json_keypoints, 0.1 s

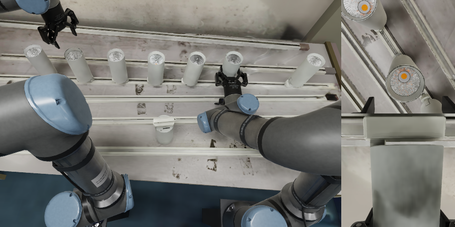R 654 -257 132, 100 5 0, -5 100 -1, 76. L 615 443 277, -3 6 -100, 86 -50 -6, 88. Camera 35 -9 892, 42 2 -91, 7 -100 2
{"right": {"points": [534.6, -263.2, 131.5, 656.9, -305.3, 132.2, 652.0, -209.0, 131.1]}, "left": {"points": [618.8, 435.2, 396.4, 661.2, 415.7, 273.4, 568.4, 469.8, 279.9]}}

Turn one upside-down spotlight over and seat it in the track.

{"right": {"points": [533.6, -265.0, 130.0, 654.9, -287.0, 129.5, 652.0, -230.7, 129.4]}}
